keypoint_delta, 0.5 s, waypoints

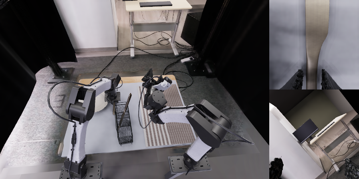R 108 511 522, 22 -23 95, 75 66 -2, 75. L -152 800 530, -2 100 9, 100 1 8, 25. Camera 815, -1 78 63, 100 1 0

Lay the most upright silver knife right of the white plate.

R500500500497497500503503500 L467422471517495525493499524
